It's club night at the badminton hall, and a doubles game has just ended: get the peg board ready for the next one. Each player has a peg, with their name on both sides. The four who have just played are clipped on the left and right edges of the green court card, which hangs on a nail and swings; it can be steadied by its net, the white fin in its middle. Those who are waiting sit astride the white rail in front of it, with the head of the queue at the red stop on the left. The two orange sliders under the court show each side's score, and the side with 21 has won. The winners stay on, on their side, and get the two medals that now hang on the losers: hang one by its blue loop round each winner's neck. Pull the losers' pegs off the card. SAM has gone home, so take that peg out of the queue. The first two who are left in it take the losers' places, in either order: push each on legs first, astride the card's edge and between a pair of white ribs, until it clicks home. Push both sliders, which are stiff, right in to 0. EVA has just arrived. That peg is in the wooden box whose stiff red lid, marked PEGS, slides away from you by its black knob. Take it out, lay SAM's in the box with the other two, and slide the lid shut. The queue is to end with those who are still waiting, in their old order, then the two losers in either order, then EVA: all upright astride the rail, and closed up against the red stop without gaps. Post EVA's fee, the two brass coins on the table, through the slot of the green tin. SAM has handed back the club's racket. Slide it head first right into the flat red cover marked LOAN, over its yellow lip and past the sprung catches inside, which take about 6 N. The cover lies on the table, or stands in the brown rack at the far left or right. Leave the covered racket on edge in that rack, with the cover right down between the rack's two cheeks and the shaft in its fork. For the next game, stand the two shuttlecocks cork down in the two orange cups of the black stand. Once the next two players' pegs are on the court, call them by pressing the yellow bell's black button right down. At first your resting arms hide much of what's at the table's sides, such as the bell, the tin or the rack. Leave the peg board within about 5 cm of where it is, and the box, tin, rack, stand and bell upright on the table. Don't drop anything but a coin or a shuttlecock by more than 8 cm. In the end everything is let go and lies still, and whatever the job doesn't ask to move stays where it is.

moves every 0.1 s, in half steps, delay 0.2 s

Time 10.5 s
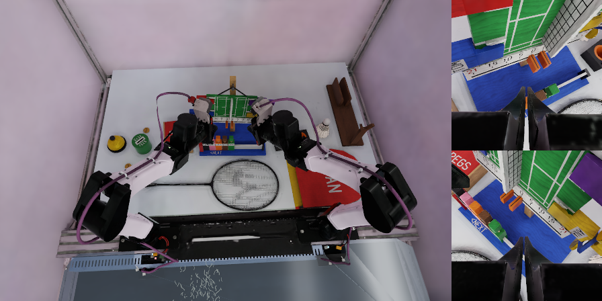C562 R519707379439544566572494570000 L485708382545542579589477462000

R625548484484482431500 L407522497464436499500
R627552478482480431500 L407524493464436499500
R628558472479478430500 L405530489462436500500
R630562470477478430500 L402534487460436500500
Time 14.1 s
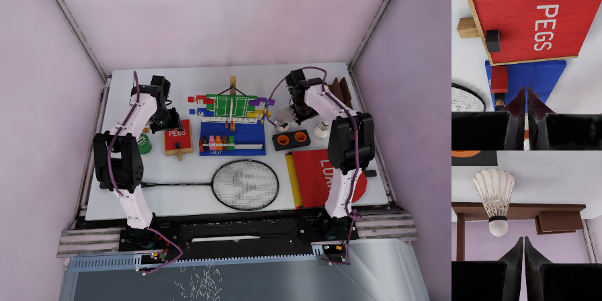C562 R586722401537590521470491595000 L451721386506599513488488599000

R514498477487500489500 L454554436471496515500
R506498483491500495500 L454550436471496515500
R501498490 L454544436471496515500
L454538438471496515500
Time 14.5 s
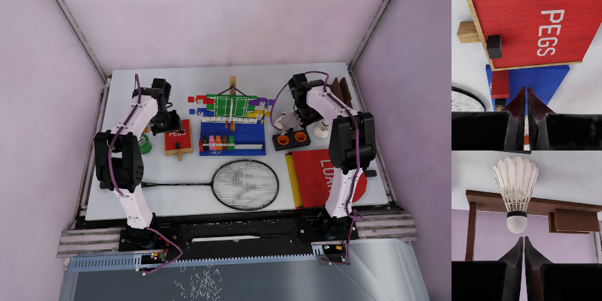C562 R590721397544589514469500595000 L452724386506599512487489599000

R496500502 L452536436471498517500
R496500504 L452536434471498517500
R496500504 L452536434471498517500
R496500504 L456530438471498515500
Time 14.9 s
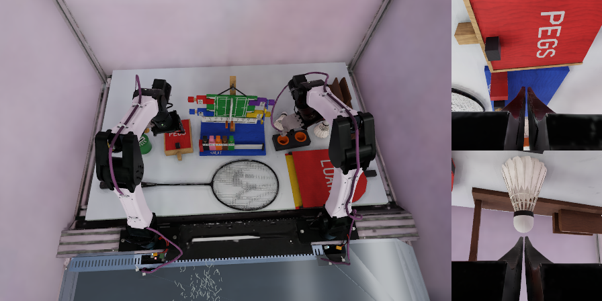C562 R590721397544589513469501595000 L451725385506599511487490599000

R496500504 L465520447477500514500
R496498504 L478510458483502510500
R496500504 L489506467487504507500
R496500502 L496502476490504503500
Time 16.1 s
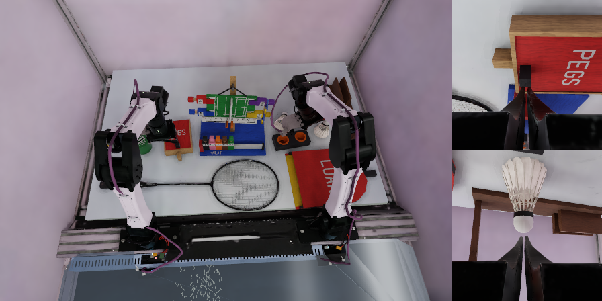C562 R590722397544589513469501595000 L446729377500600499487501599000

L503496506
L503496506
L503496506
R500498502502500500540 L502496504502498500538
R500498502502500500540 L502496504502498500538
R500498502502500500540 L502496504502498500533
R500498500500500500512 L502496504
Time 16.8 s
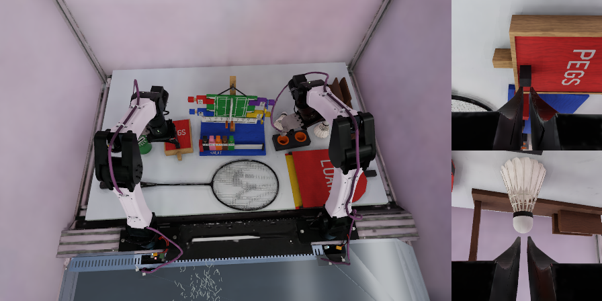C562 R590722397544589513469501595040 L446729377500600499487501599037

R502498500500500500509 L502496504
L502496504
L500496504
L500498504
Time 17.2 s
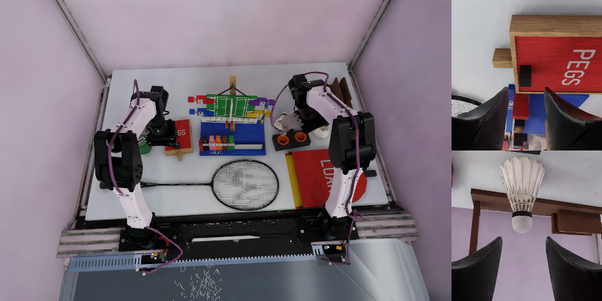C562 R590722397544589514469500595050 L446729377500600499487501599038

L500498502
R507512505502500500500 L503506506
R511522511 L505512510504500500500
R515530515504498500500 L507516509506500499500
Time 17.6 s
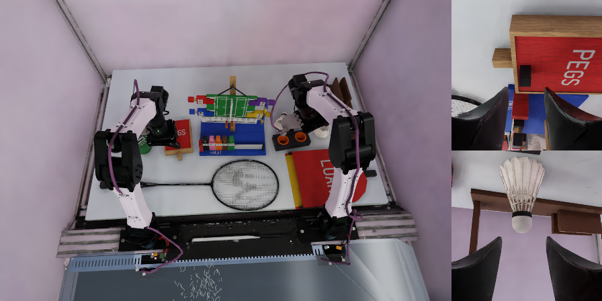C562 R590722398543589514469500595050 L446729377500600499486501599038

R517530508 L505516508
R520536498 L504522500
R518536494494498499500 L505526491
R517538490492498499500 L505528486
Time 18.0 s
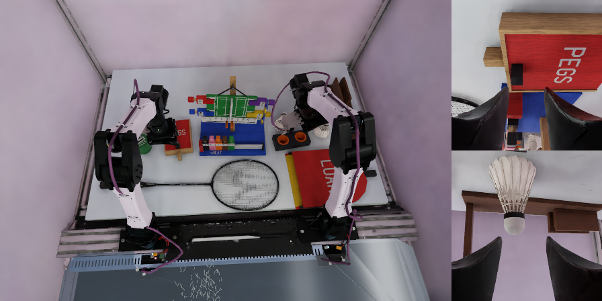C562 R591723400543589518469496595050 L446729380500600503485497599038

R519536490492500499500 L504528484494502501500
R519538488492500499500 L504528484494502501500
R519540488490500497500 L504528484494502501500
R515536489490498499500 L504528484494502501500
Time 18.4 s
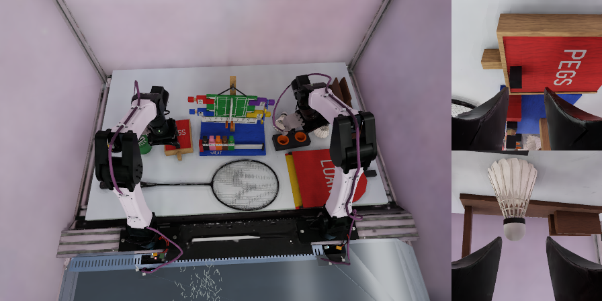C562 R592725400543589517470496595050 L446730380500600503485497599038

R511530489492498499500 L504526484494502501500
R509524489492498499500 L503522486494502501500
R509522487494498499500 L503522486494502501500
R509520489494498499500 L503522486494502501500
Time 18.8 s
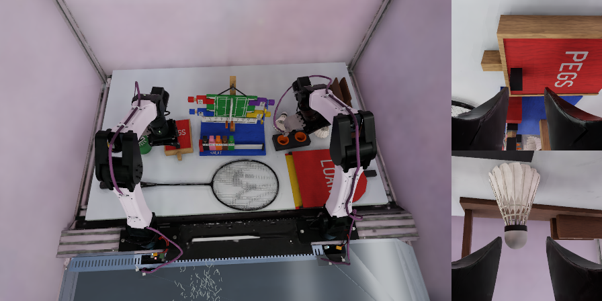C562 R593727400543589516470497595050 L446731380500600503485497599038

R509520487492500499500 L503522486494502501500
R507514489494500499500 L503520486494502501500
R503510494 L503514492
R502506496 L502508496
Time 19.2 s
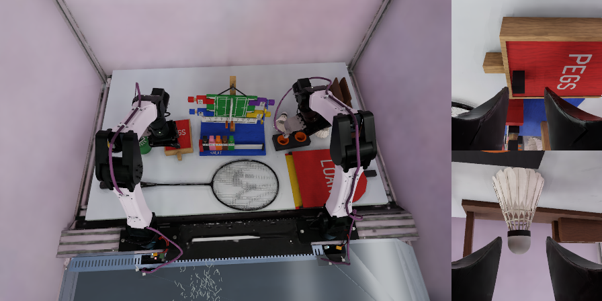C562 R594729399543589515470499595050 L446733378500600502485498599038

R502504496 L500506498
R500502498 L500506498
L500504498
hold
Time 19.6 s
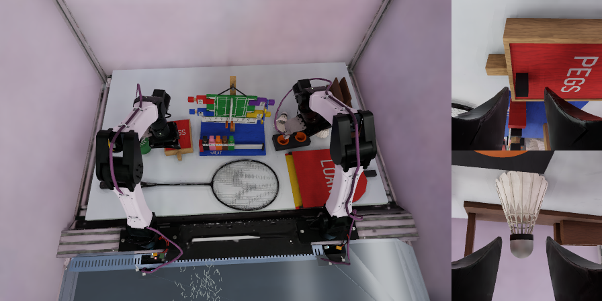C562 R594729399544589514469500595050 L447733378500600501485499599038

hold
hold
hold
R500500500500500500466 L500500500500502500462
R500500500500500500466 L500498500500502500462
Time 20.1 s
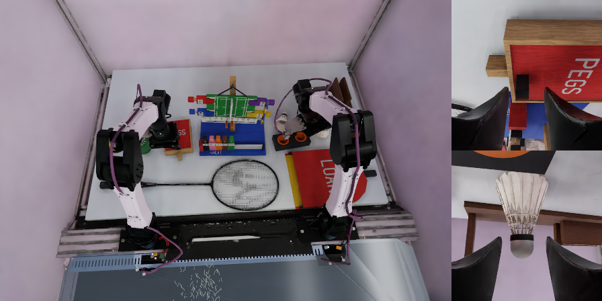C562 R594729398544589514469500595050 L446734378500600501485499599038

R500500500500500500474 L500500500500500500474
R500500500500500500493 L500498500500500500488
R500500500500500500493 L500498500500500500487
R500500500500500500493 L500498500500500500487
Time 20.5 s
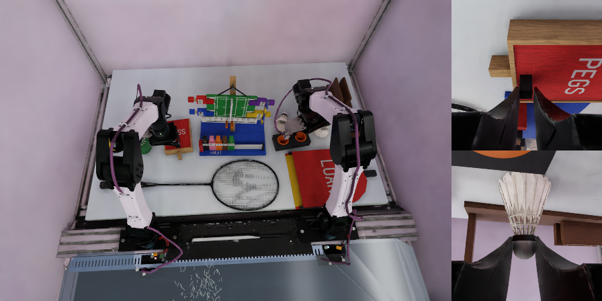C562 R594729398544589514469500595024 L447734378500600501486499599014

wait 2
R498474500502502502490 L491512491496500504490
R498446500505504506490 L484526479491498509490
R492450503512510519490 L474538496497496512490
R485456507521518532490 L465550511502492518490
R487466507528524542490 L462550542506492518490
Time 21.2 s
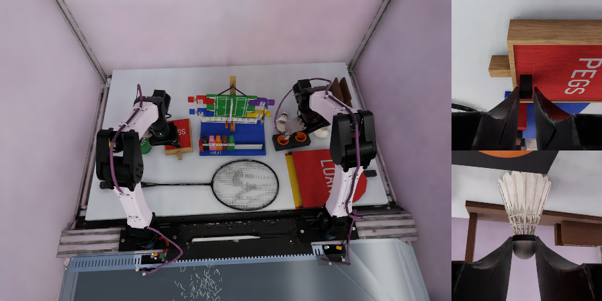C562 R594728398541590513470500595024 L447734378500600501486499599014

R487468507530528545490 L458550570510492517490
R487470507528524538490 L459550576510492517490
R485476507530524539490 L457552582508492517490
R484482505530526543490 L457556576502492518490
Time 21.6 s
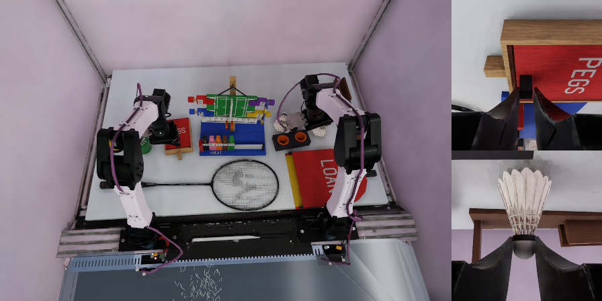C562 R594727398529594516481489598024 L446734382500600503486498599014

R484482505535530549490 L455558580500492518490
R487476511537532551490 L456560584497492516490
R483474516539532553490 L455562578496492516490
R478476518539530553490 L455566576494492517490
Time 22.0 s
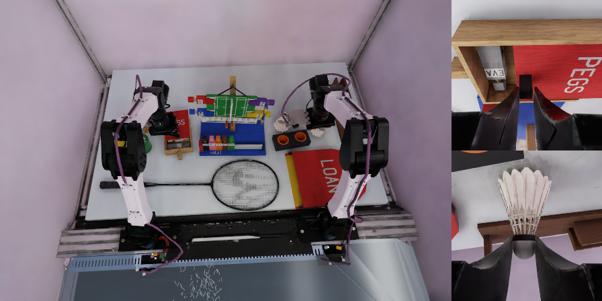C562 R594728396513597523499477597024 L444734394500600504486496599014

R476476518539530555490 L455568578496492516490
R474476519539530555490 L455572580496492516490
R474476521539530557490 L456572568497492516490
R474474521539530557490 L459574558497492516490
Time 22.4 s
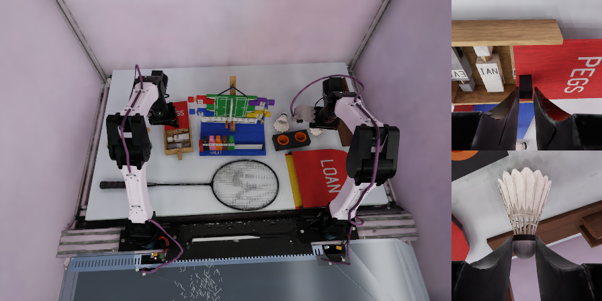C562 R594729394498594534520467592024 L443734405500600505486495599014

R474474522539528557490 L461574540496490516490
R472470523541528556490 L461574532496490516490
R474468524541526556490 L475562508491494511490
R476464526541526554490 L489550487487498507490
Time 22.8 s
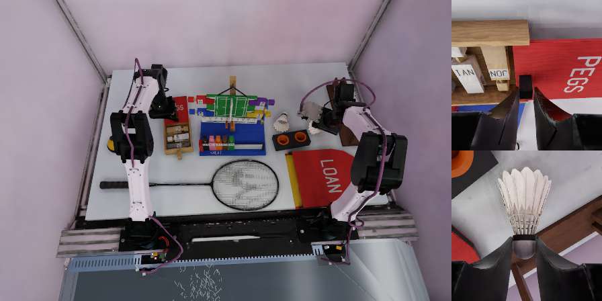C562 R594730393486588544539464585024 L442734408500600503486497599014

R478460528541526554490 L495522492492498503490
R483458530543524552490 L502492500500500500490
R483454532538518541490 L498492500
R487450533540516540490 L498492500
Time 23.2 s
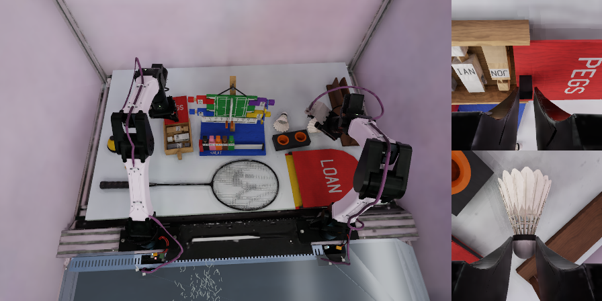C562 R593732391475577558561466572024 L442734408500600502486498599014

R489446537540518540490 L496492500
R495448533544522546490 L496492502
R499446532545524548490 L498492502
R501440534549522548490 L498492502
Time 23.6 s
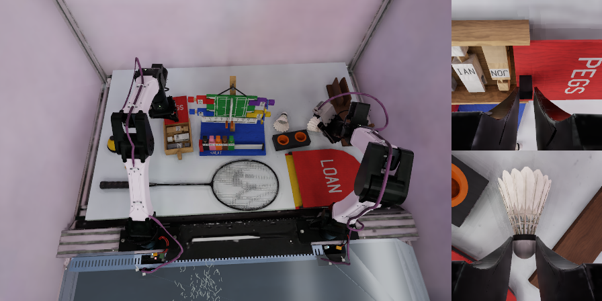C562 R593733391471569567573471562024 L442734408500600502486498599014

R504434538551522548490 L496492502
R506428540553522547490 L496492502
R508428539552520545490 L496492502
R509436533550518544490 L498492502
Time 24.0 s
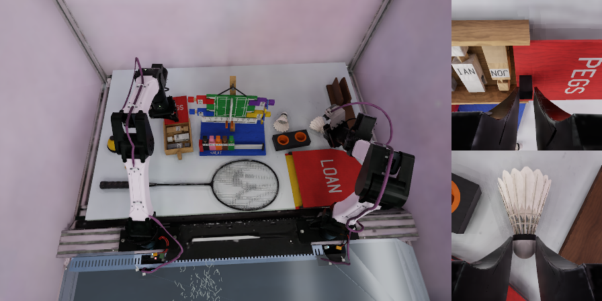C562 R595733391470551580588482544024 L442734408500600502486498599014

R511448527546518540490 L498494502
R506468520535512533490 L498494504
R502476520530506523490 L498494504
R500478520526502516490 L498494504
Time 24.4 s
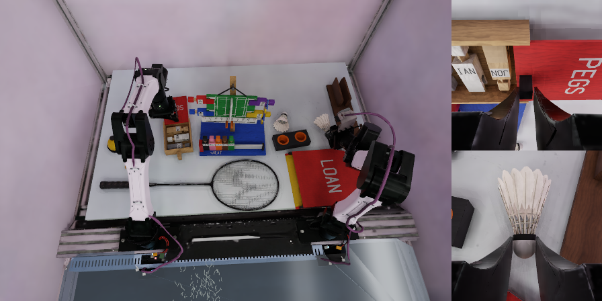C562 R597735391472538588594494532024 L442734408500600502486498599014

R498476518523500508490
R497476516520498504490
R497474516518496502490
R497478514516496501490
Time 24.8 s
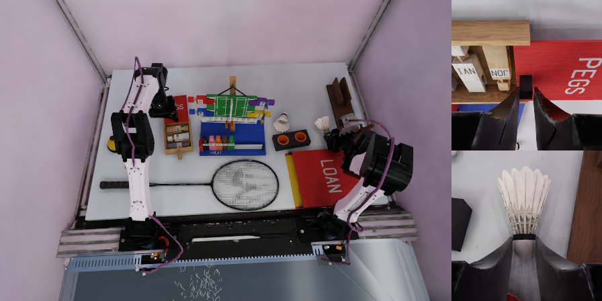C562 R597738392472533590596500529024 L442733408500600502486498599014

R497482512514496501490
R497486510512496501490
R497488512512496501490
R497484510512496501490
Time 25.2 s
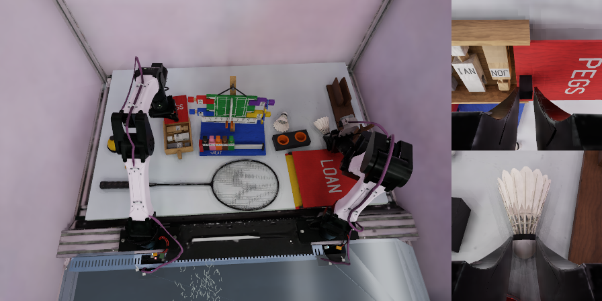C562 R597739392472532590596501529024 L442733408500600502486498599014

R497480510512496501490
R497476510510496501490
R497476510510496501490
R497476510510496501490
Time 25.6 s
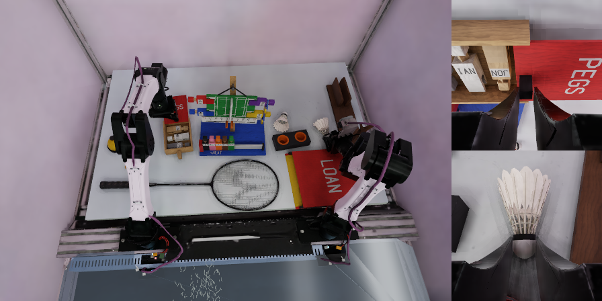C562 R597740392472532591596501529024 L442733408499600502486498599014

R497476510510496501490
R497478510510496501490
R499480508508498499490
R501484508506498499490
R503490506
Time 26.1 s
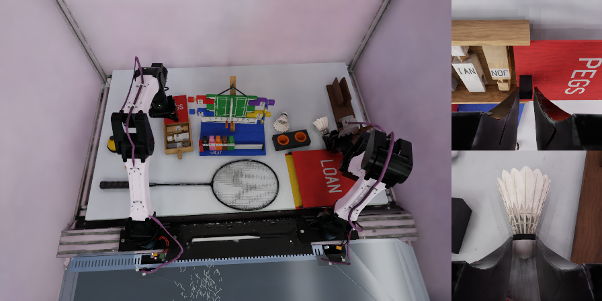C562 R596739392470529591595501531024 L442733408499600502486498599014

R503492506
R503494506
R503494506
R503494506
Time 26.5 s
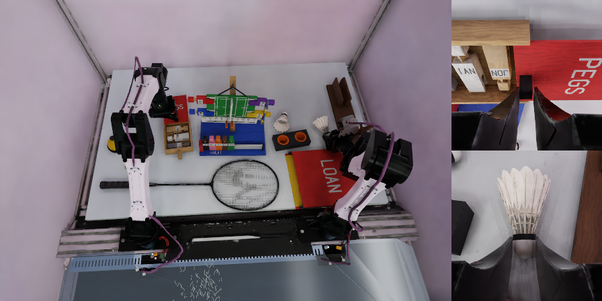C562 R596738392470528591595501531024 L442733408499600502486498599014

R502494504
R502496504
hold
hold
L500500500500500500527
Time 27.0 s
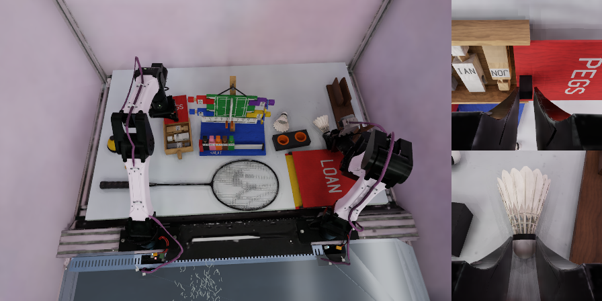C562 R597738393470528591595500531024 L442733408499600502486498599014

L500500500500500500527
L500500500500500500525
hold
hold
hold
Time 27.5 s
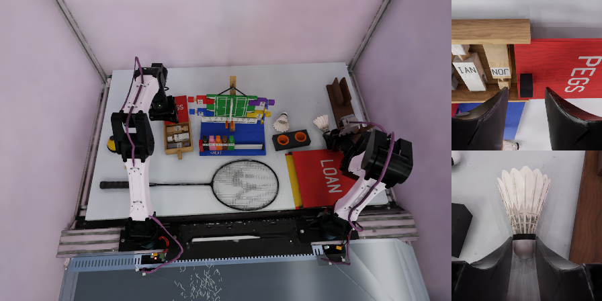C562 R597738393470528591595500531024 L442733408499600502486498599040

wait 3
L500482502504500500500
L501466506508500499500
L501450508512498499500
R500502498500502500504 L501436512516498499500
L504432496518498498500
R500502498500502500490 L506438479516500499500
L508464451506500499500
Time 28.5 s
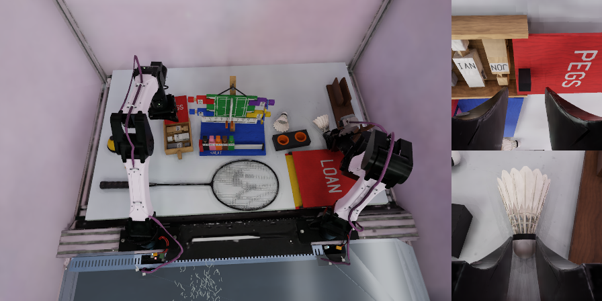C562 R597737393470528591595500531024 L442727409500600507485493599040

L506492439498500498500
L507516443
L509522463496500498500
L512518473498502498500
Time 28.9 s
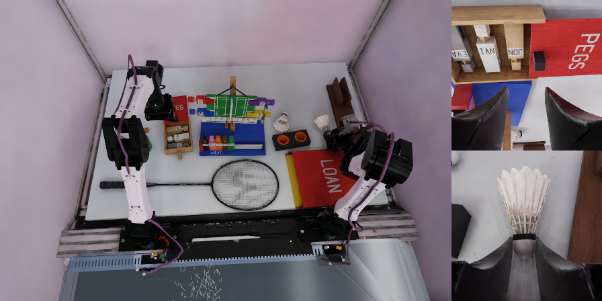C562 R597737393471528592595500530024 L442724399500600505484495599040

L512508481500502500500
R498502498 L512508475
L512506473498502498500
L508504475
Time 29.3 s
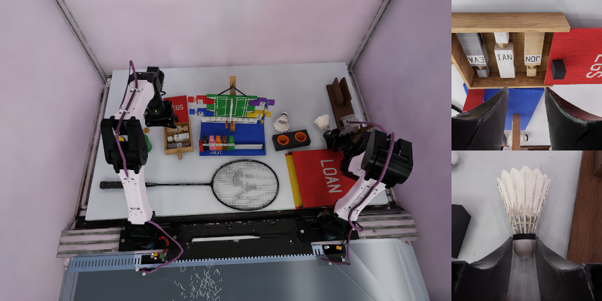C562 R597737393471527592595500530024 L443726396500600503485497599040

L508506479
L508508477498502498500
L508508477
L508506483
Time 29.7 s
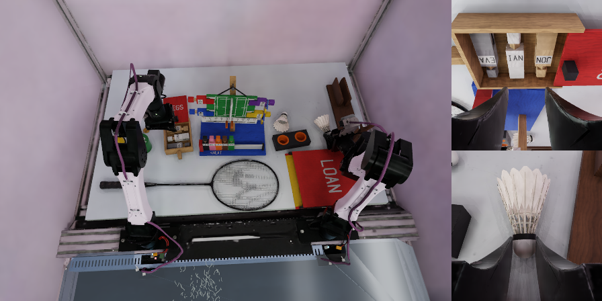C562 R597737393471527592595500530024 L443727393500600502485498599040

R500502498500500500504 L509506485
R500502498500500500490 L509502491
R500502498500500500493 L510502495
R500502500500498500493 L510504495
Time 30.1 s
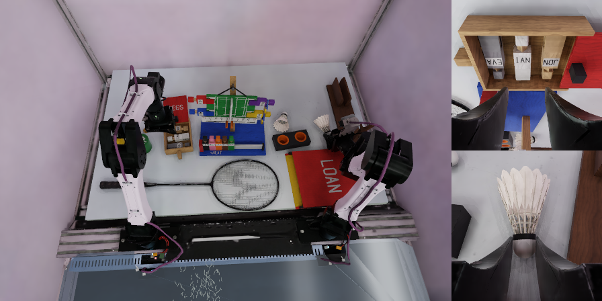C562 R597737393471527592595500530024 L443727391500600501485499599040

R500502500498498500493 L509504493
L510502495
L506500497
hold
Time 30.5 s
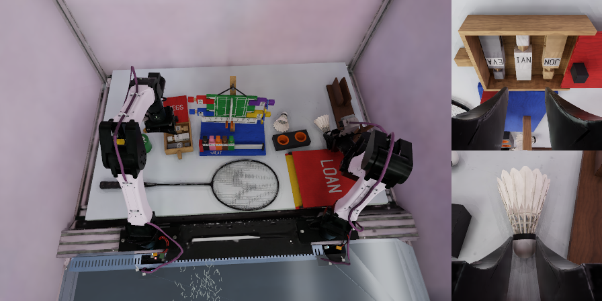C562 R597737393471527592595500530024 L443727391500600501486498599040

hold
hold
hold
R498496504
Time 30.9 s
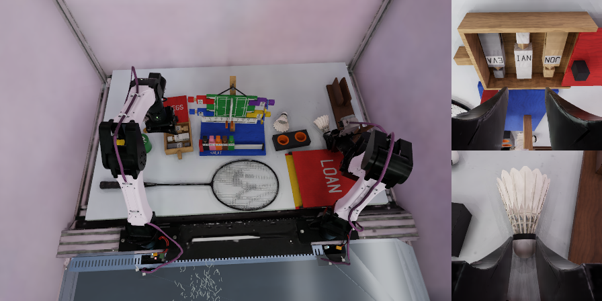C562 R597738393471529591595501530024 L444727391500600502486498599040

R500494504
R500494504
R500494502
R500496502
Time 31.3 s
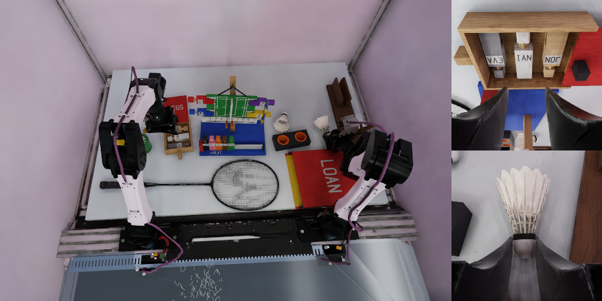C562 R597738393470529591595501531024 L444727391500600502486498599040

R500496502
hold
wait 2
R500498500502502500539 L515512487492498501485
R500498500502502500539 L530524475484496499485
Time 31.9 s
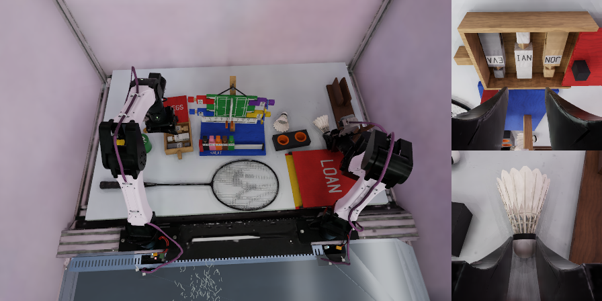C562 R597738393470528591595501531027 L444727391500600502486498599039

R502498500502502500531 L541534464478496498489
L550544457474496496500
R495490492492500505500 L548554453472498497500
R485480485485498509500 L544562454470498499500
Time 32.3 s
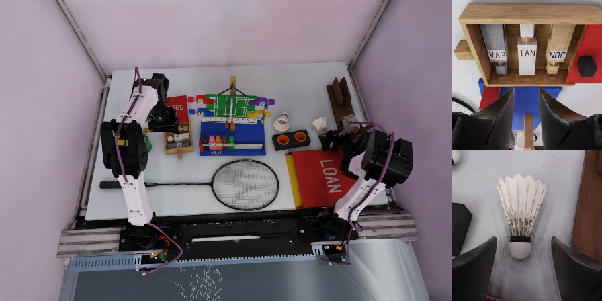C562 R597737393470528591595500531062 L449728388501600499485501599025

R483474473470502505500 L529562465474498500500
R487476465460506500500 L518556476480498502500
R484494461447510493500 L508552479484498501500
R478516454437512488500 L502548482488498501500
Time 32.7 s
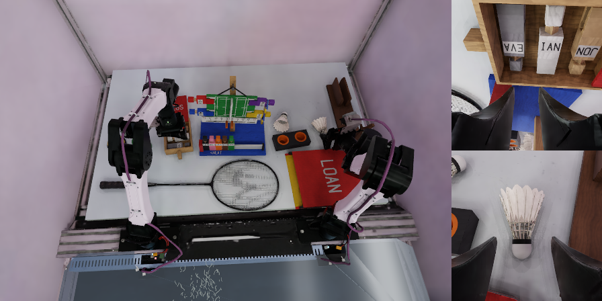C562 R596729392471530591595501530062 L454733385502600492485508599025

R475536450430512486500 L503542488490500501500
R479540446428510485500 L503534494492500501500
R487538451428508483500 L504528500494500501500
R494530458430506480500 L504526498492500501500
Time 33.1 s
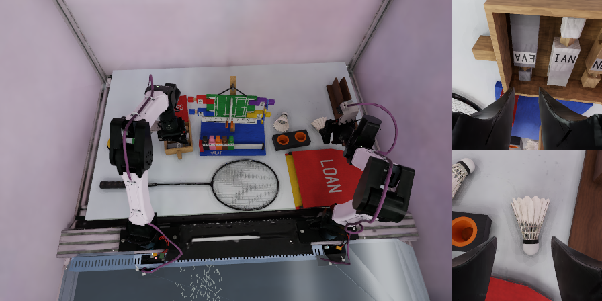C562 R592724390475549583596500528062 L453735383502599489485511598025

R501524468430504480500 L504526496492500501500
R505530471428504481500 L504524496492500501500
R512538473424502483500 L504514498
R514538473424502483500 L504502500
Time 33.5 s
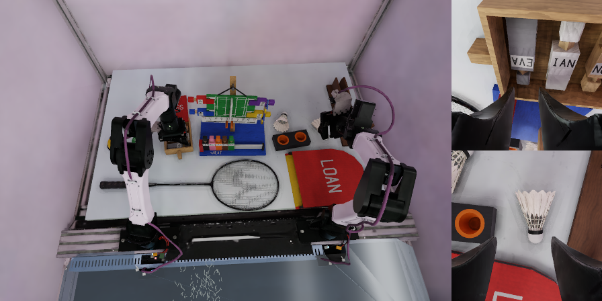C562 R591721392482571568596499527062 L454739382502599486485514598025

R514530473424500483500 L502496502
R512524473426498481500 L500494504
R509520469426498481500 L500494504
R509518463424498481500 L500494504
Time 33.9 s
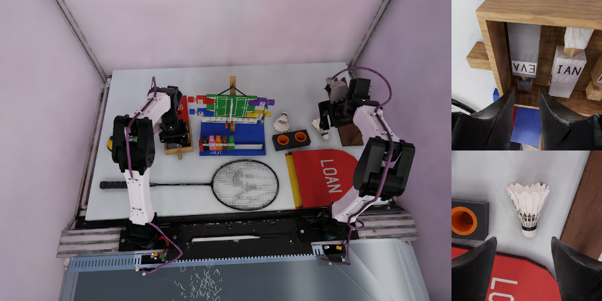C562 R593721396486586549596499527062 L454739382502599485485515598025

R508516455422498481500 L500494504
R508512451422498481500 L500494504
R505512465434498482500 L500494504
R502514478446498485500 L500496502
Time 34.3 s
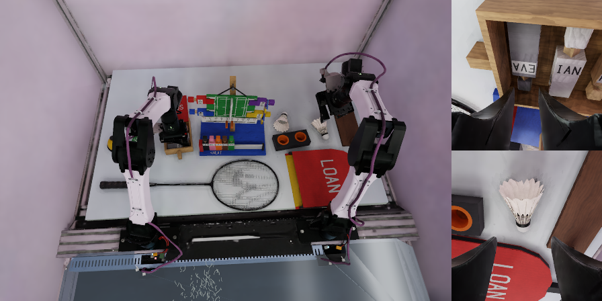C562 R594720400493596527596499528062 L454739382502599486485514598025

R503514486457500486500
R502512480465500489500
R501524470469502491500
R500534460469502493500
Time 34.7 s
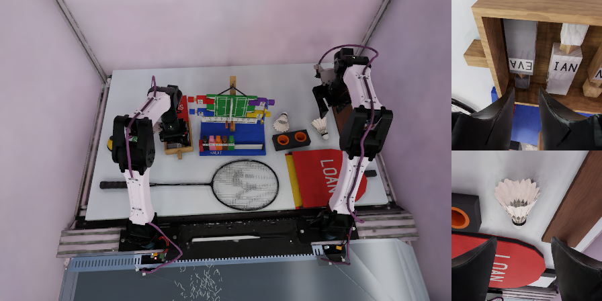C562 R595720404497599513595499530062 L454739383502599486485514598025

R498538462471502495500
R499542466473502494500
R497540470475502494500
R497534472479500494500
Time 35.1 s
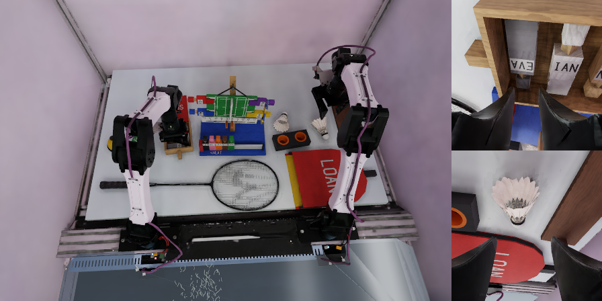C562 R595723403498600508595500530062 L454739383502599486485514598025

R497536472479500494500
R498538474479500494500
R500536474480502496500
R500534474480502496500
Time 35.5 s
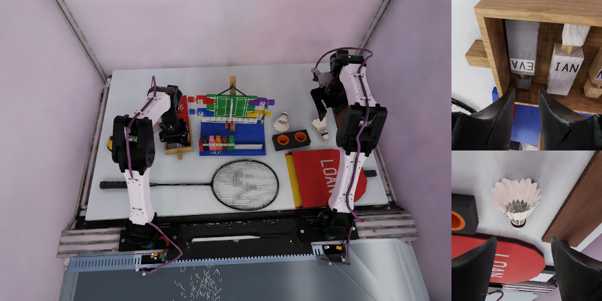C562 R595725403498600506595500530062 L454739383502599486485514598025

R500528474482502496500
R500524474484502496500
R500520474484502496500
R500520474484502496500
